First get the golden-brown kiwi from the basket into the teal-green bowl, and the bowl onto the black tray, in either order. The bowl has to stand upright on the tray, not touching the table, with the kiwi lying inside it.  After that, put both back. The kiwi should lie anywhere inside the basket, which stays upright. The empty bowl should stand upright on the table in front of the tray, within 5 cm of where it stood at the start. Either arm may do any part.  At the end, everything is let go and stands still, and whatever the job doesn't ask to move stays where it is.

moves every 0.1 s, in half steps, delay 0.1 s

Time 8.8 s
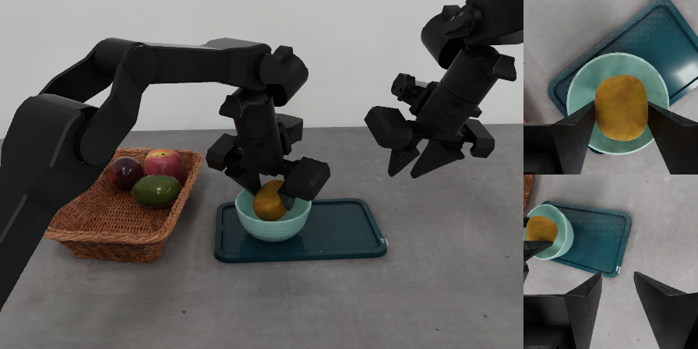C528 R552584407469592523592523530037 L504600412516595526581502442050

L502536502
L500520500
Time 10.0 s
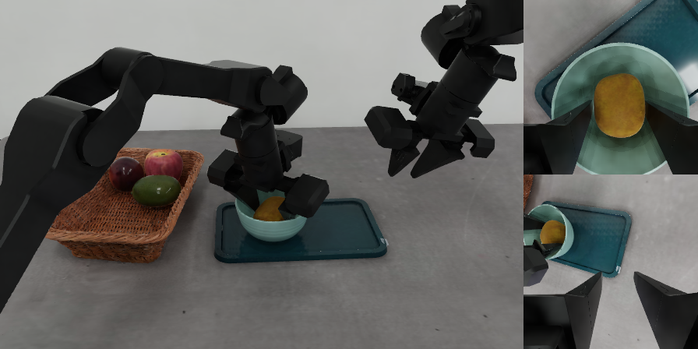C528 R552584407469592523592523530037 L504606412516595526581502442063

L493460488
L489440483
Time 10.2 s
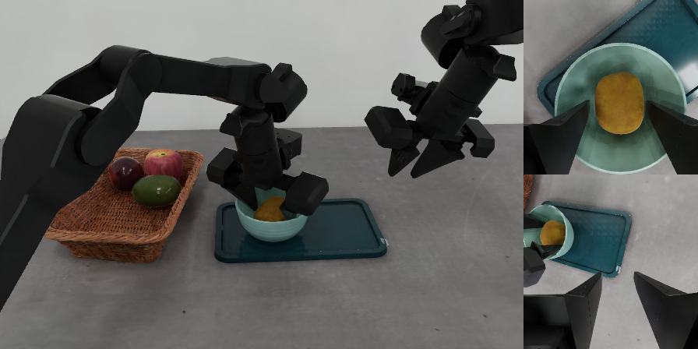C528 R552584407469592523592523530037 L504603412516595526581502442066

L487432481
L491446484
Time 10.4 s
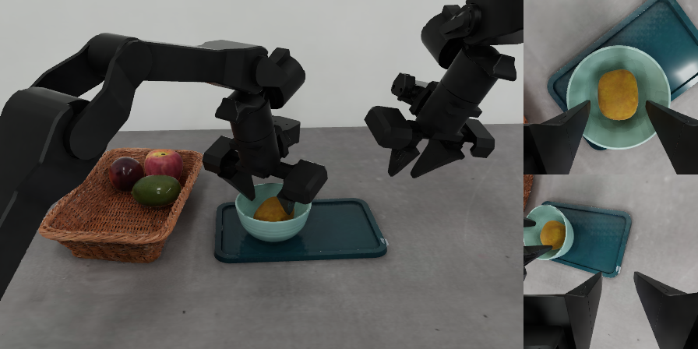C528 R552584407469592523592523530037 L503597410516595526581502442066

L492460492
L496482496
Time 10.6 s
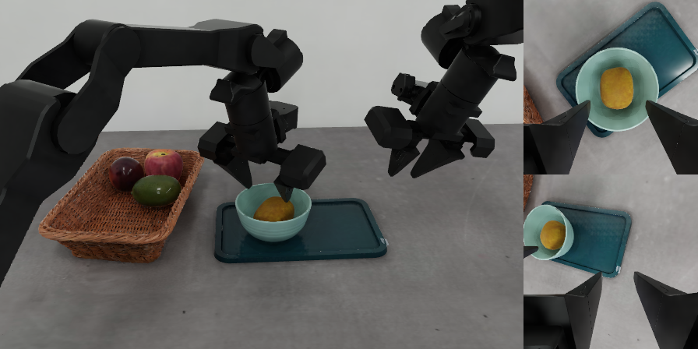C528 R552584407469592523592523530037 L502592409516595526581502442066

L498494498
hold
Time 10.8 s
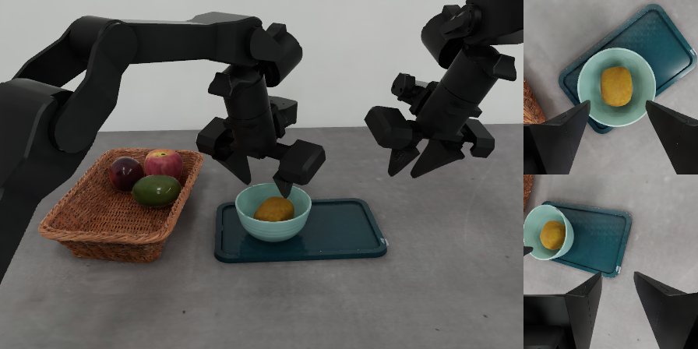C528 R552584407469592523592523530037 L501590408516595526581502442066

hold
hold
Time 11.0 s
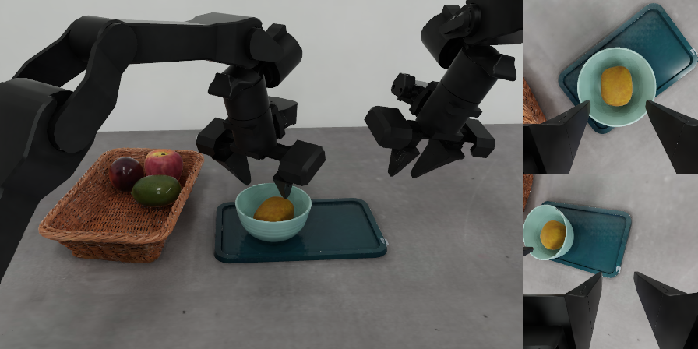C528 R552584407469592523592523530037 L501591408516595526581502442066

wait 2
L506522508
L513546513
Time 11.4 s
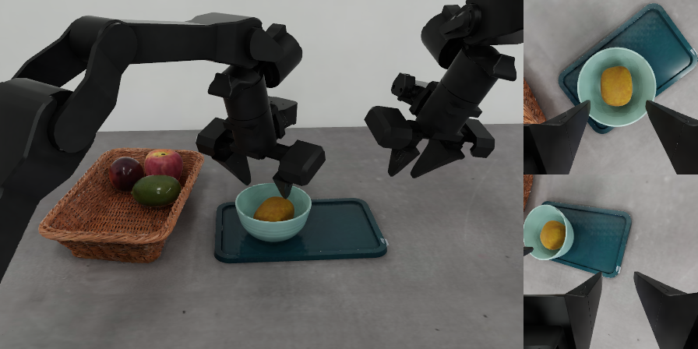C528 R552584407469592523592523530037 L502591408516595526581502442066

L515562517
L515566517
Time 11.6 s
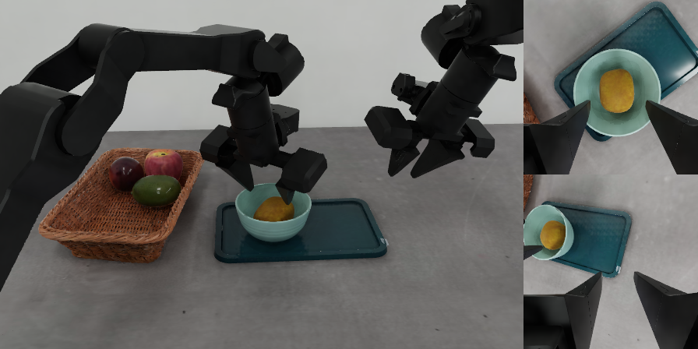C528 R552584407469592523592523530037 L503596410516595526581502442066

L511554515
L507542512
